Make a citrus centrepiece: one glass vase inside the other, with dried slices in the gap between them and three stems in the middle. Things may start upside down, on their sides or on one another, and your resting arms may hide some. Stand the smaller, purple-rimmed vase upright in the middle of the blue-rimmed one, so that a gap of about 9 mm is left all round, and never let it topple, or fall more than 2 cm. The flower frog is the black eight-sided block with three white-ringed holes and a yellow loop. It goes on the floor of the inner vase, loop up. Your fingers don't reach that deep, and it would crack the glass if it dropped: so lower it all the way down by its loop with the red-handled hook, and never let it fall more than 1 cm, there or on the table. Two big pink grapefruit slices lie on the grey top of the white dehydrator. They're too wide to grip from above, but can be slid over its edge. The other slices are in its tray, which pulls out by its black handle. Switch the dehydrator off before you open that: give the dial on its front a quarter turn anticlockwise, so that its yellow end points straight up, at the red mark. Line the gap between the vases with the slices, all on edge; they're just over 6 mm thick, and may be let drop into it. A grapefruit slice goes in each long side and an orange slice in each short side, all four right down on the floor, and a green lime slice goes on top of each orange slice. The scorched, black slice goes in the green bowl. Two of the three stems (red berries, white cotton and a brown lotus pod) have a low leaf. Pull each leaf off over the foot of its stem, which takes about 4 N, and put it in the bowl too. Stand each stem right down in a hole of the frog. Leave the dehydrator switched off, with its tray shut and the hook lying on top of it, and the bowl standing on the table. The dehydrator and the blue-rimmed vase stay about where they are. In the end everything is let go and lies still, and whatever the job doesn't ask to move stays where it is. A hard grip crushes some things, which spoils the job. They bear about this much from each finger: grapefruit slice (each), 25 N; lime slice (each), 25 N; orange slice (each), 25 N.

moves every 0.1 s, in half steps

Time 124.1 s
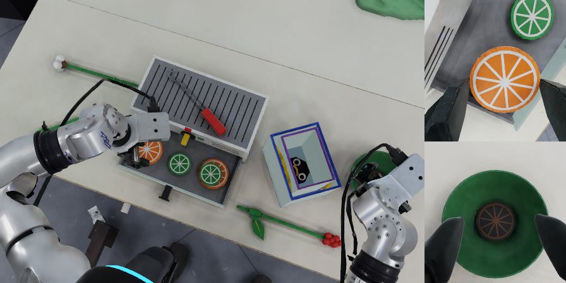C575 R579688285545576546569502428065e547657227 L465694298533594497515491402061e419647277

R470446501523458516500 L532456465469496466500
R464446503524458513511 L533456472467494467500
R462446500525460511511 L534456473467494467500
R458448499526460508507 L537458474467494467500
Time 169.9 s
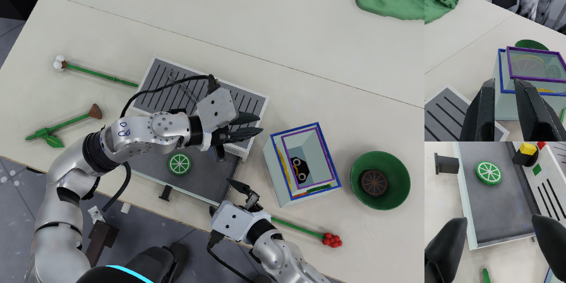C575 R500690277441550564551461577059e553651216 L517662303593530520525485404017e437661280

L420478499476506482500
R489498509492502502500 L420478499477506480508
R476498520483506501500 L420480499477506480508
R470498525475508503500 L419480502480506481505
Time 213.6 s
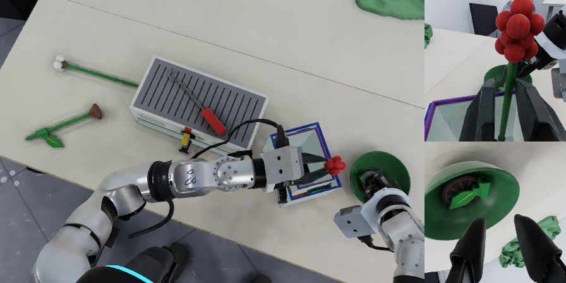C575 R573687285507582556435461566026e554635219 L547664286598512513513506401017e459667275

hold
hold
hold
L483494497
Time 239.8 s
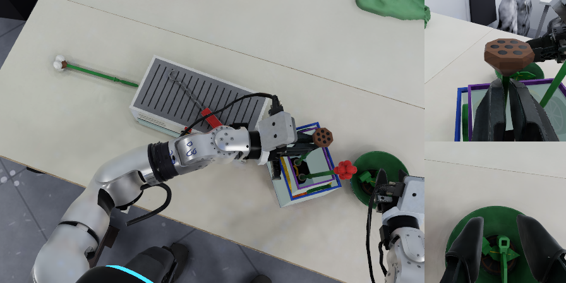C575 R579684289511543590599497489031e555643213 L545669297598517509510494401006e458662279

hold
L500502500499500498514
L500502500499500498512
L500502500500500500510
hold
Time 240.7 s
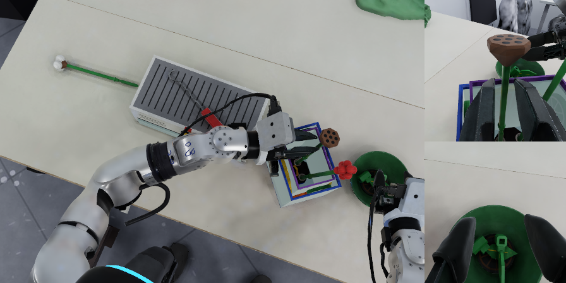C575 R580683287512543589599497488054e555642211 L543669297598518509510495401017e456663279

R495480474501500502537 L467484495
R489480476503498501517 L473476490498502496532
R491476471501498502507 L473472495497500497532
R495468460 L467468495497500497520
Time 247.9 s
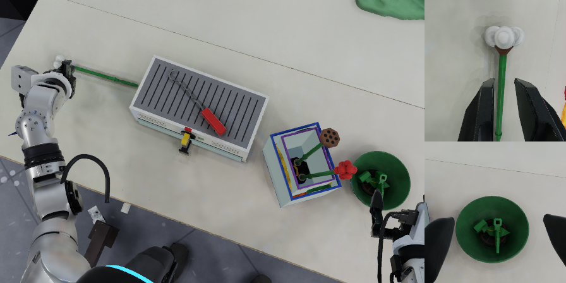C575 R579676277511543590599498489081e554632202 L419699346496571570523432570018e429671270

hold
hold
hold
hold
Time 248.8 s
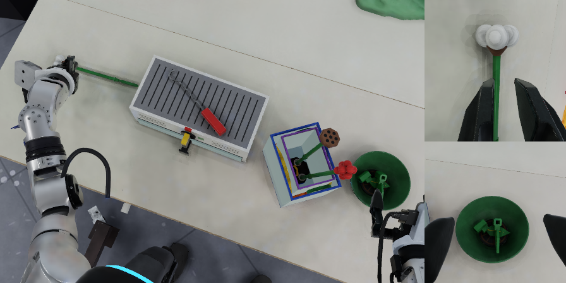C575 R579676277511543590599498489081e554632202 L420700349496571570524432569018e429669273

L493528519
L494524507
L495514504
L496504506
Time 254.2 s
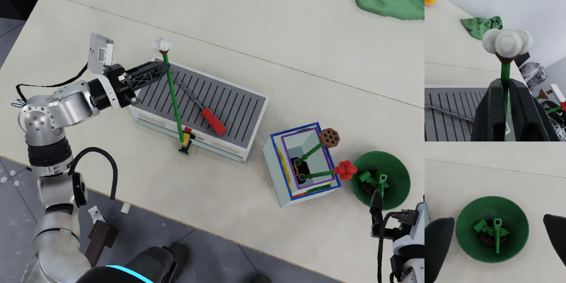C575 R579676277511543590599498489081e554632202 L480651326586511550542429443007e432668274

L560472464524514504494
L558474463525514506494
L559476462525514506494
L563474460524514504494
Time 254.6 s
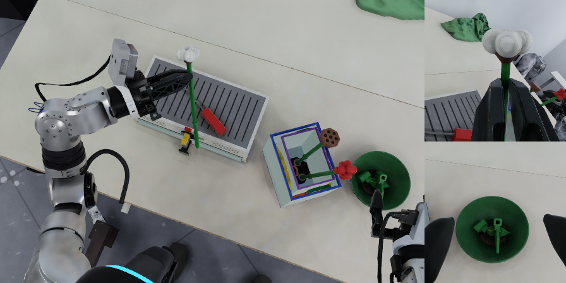C575 R579676277511543590599498489081e554632202 L491645319590506543538441429007e436669275

L563474460524514504494e519496507
L561474461524514504494e517494508
L563476460524514504494
L563474460523514503494
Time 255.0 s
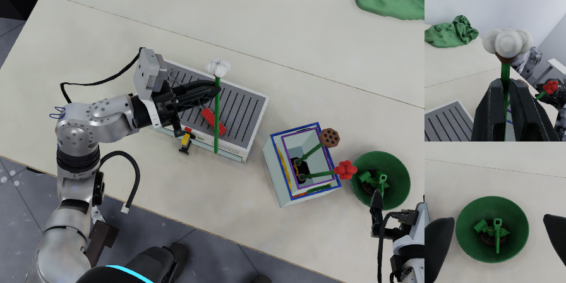C575 R579676277511543590599498489081e554632202 L502640311594502534532454417007e440668277

L563476460523512503494
L564476462525512502494
L562478463524510500494
L563480465524510500494
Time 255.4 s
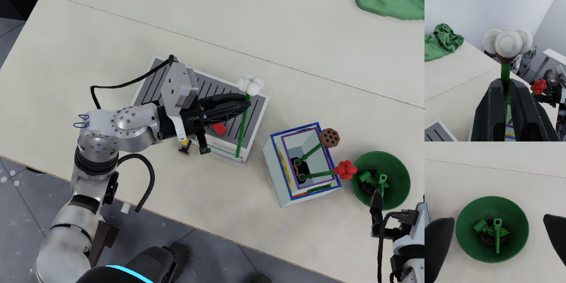C575 R579676277511543590599498489081e554632202 L512636304596499527525466409007e446666278

L566480461525510497494
L565480464524508495494
L566482466525508493494
L561484470524506491494
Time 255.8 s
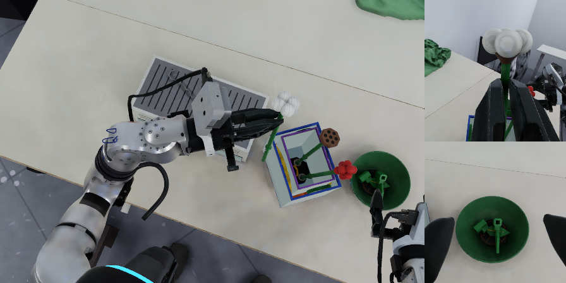C575 R579676277511543590599498489081e554632202 L524632296598492519517482403007e452665278

L555488475522504490494
L540494486516502493494
L533494491514500492494
L530496493511500491494
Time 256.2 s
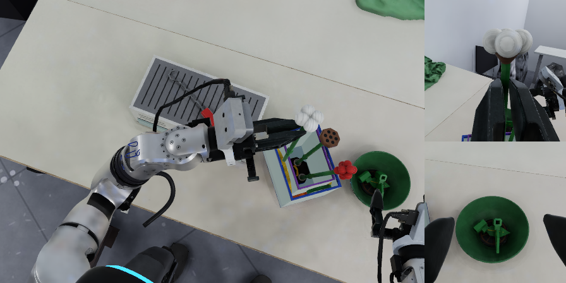C575 R579676277511543590599498489081e554632202 L531631292598486515514492401007e455665278

L528496494511500491494
L522498496509500491494
L520498500506498493494
L518498501506498493494
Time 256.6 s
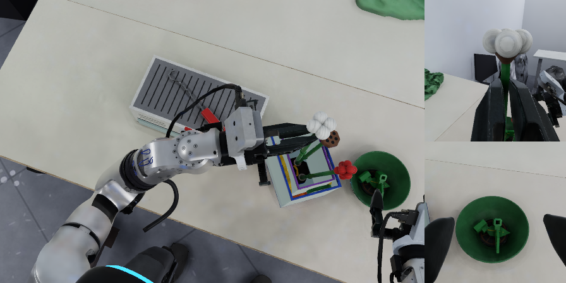C575 R579676277511543590599498489081e554632202 L535630290597481513512498401007e457666277

L518500501505498496494
L517498499506498495494
L514498502505498496494
L508496503
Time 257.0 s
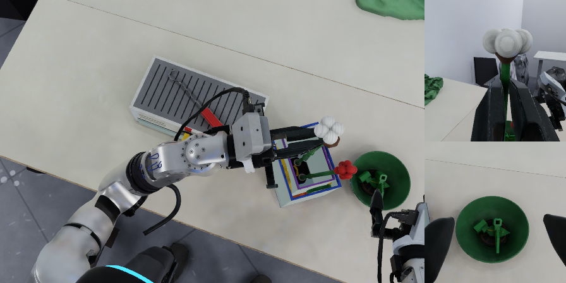C575 R579676277511543590599498489081e554632202 L537630289597478512512501401007e458666276

L502496505
L502496505
L502496505
L502496505
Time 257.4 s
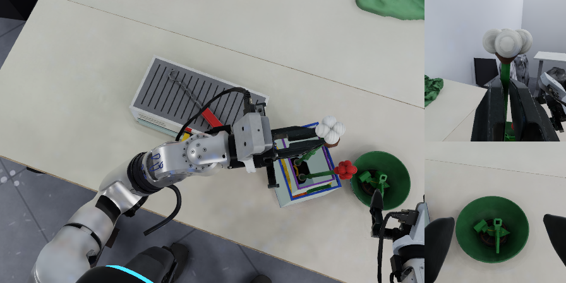C575 R579676277511543590599498489081e554632202 L537630289597478512512501401007e459666276

L500498504
L500498504
L499498503
hold
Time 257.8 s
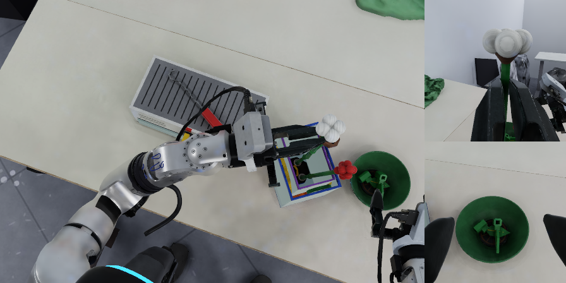C575 R579676277511543590599498489081e554632202 L537630289597478512513501401007e459666276

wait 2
L495522498499500503494
L489546494501500506494
L490570492
L496578491
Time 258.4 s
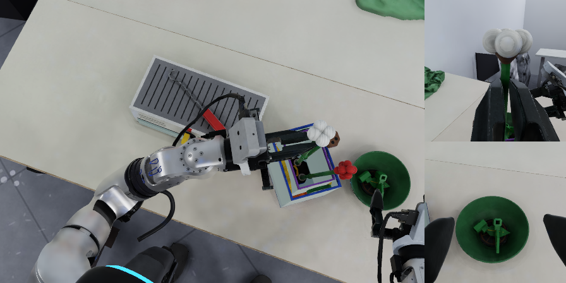C575 R579676277511543590599498489081e554632202 L536637290597480513514500401007e456670274

L501552493
L503552497
L501554497
L501560497
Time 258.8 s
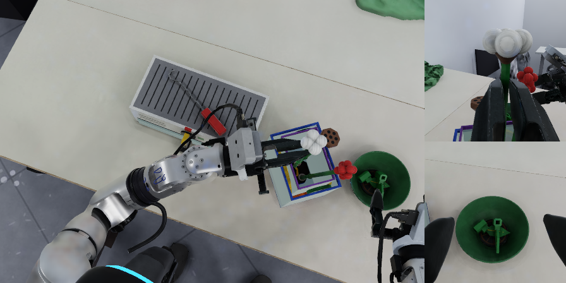C575 R579676277511543590599498489081e554632202 L536647289597480513513501401007e453674270

L502548495
L502540495
L500536496
L502530495
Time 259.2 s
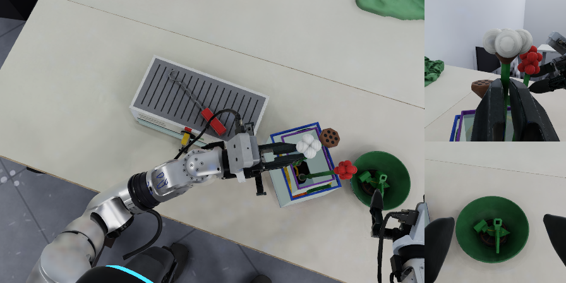C575 R579676277511543590599498489081e554632202 L536654290597480513514502401007e451676268

L502526495
L502524495
L502524495
L501520493
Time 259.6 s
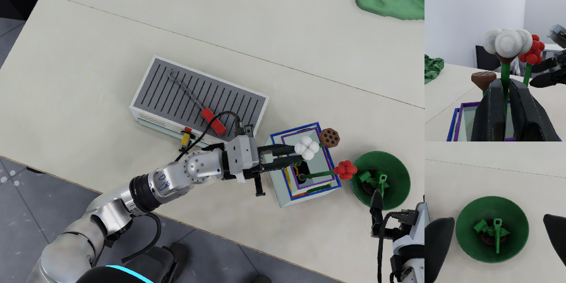C575 R579676277511543590599498489081e554632202 L536657290597480513514502401007e451677267

L501516493
L501516493
L501512493
L501510493
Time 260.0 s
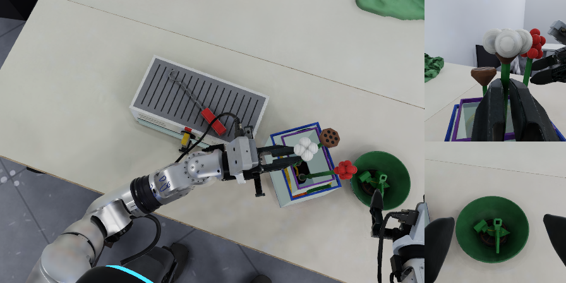C575 R579676277511543590599498489081e554632202 L536659290597480513514502401007e451678266

L501506493
L501506493
L501506493
L501506493
L501506493
L500502496
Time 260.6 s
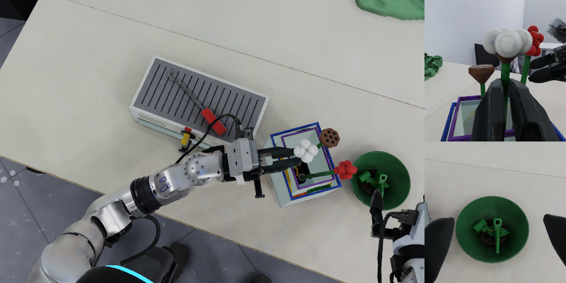C575 R579676277511543590599498489081e554632202 L536660289597480513513502401007e451678266

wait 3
L499504498
L500510496
L500516496
L502520499
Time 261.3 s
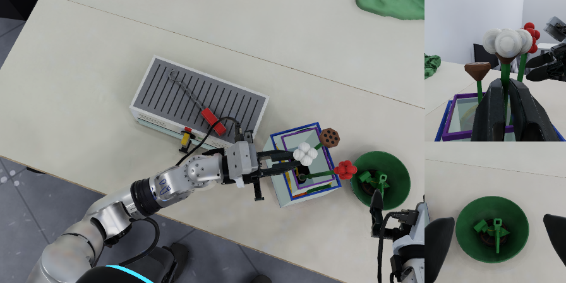C575 R579676277511543590599498489081e554632202 L536661288597480512513501401007e450678265

L501520502
L501520502
L500524500
L501530502
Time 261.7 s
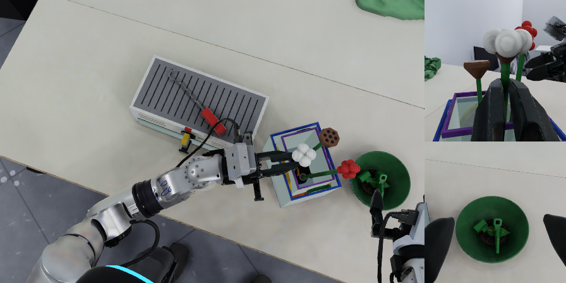C575 R579676277511543590599498489081e554632202 L536662288597477512513502401007e450679264

L501528502498498505494
L501522502496498506494
L500504500
L502504499
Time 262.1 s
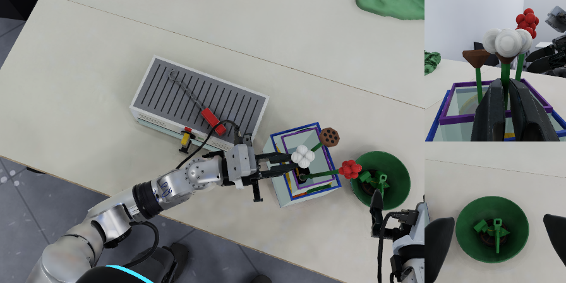C575 R579676277511543590599498489081e554632202 L536665288597480512513502401007e450679264

hold
hold
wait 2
L500502500500500500514
L500502500500500500512
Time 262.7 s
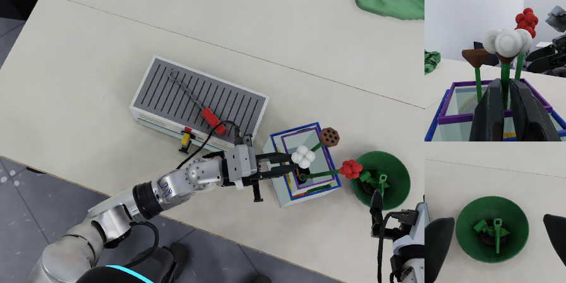C575 R579676277511543590599498489081e554632202 L536665288597480512513501401012e450679264

L500502500500500500509
hold
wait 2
L479498498
L461496496
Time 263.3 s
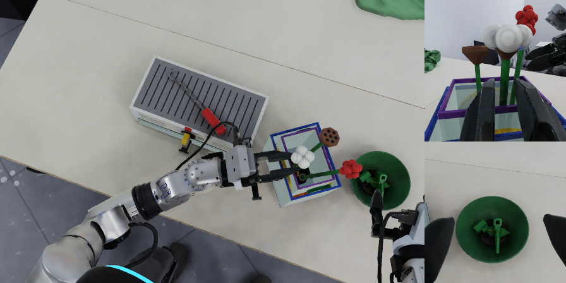C575 R579676277511543590599498489081e554632202 L534666288597481513513501401017e449680263

L446484492502502499532
L442474494501502497532
L439462493498500496540
L437452492498500496536
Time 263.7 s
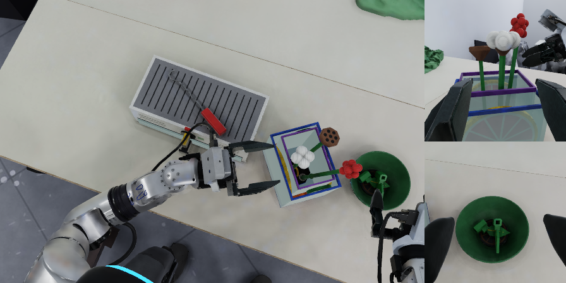C575 R579676277511543590599498489081e554632202 L524663287597481512513502401065e439680262

L436444490498500496524
L437444492501500497509
L458460495
L479478498
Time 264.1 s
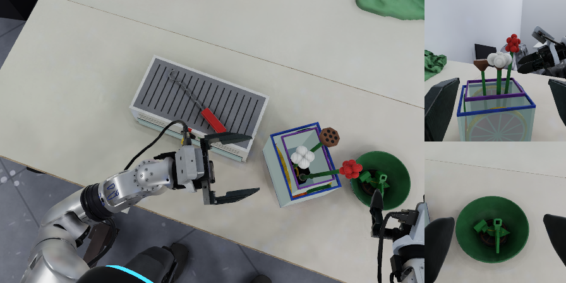C575 R579676277511543590599498489081e554632202 L515656285597480512512502401081e431678262

L495492502
L495498504
L497498503
L497498503
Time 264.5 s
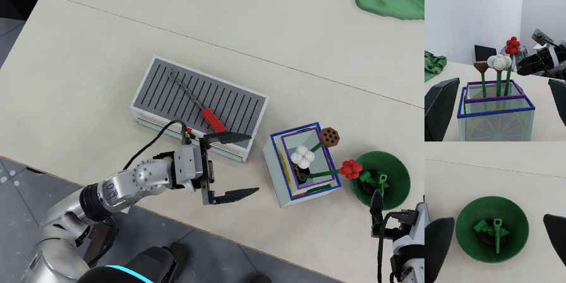C575 R579676277511543590599498489081e554632202 L515655285597480512513502401081e431678262

hold
hold
hold
hold
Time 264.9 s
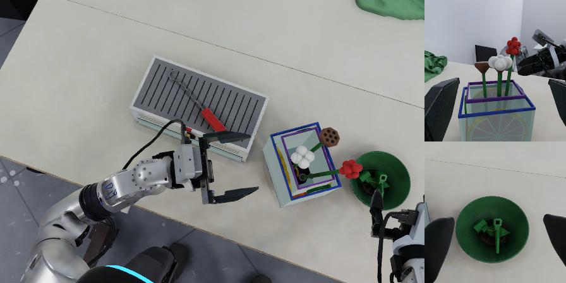C575 R579676277511543590599498489081e554632202 L515655285597480512513502401081e431678263

hold
hold
hold
hold
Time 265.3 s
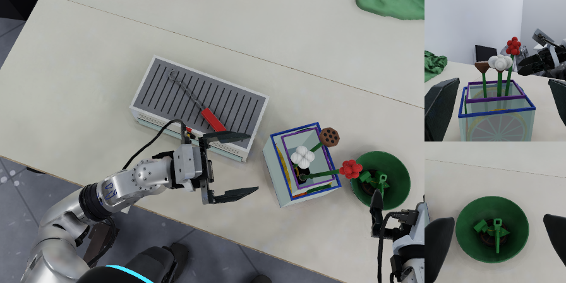C575 R579676277511543590599498489081e554632202 L515655285597480512513502401081e431678263

hold
hold
hold
hold
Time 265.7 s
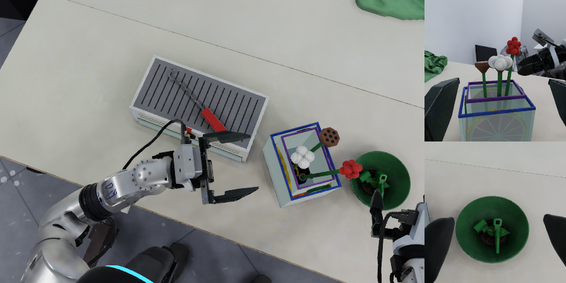C575 R579676277511543590599498489081e554632202 L515655285597480512513502401081e431678263

hold
hold
hold
hold
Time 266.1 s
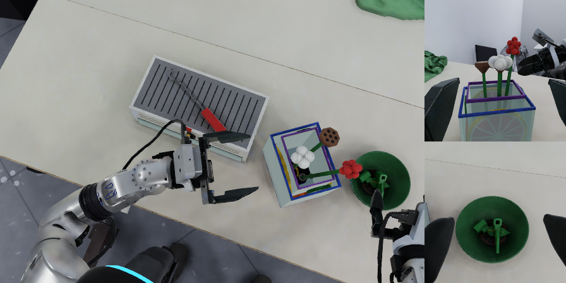C575 R579676277511543590599498489081e554632202 L515655285597480512513502401081e431678263

done
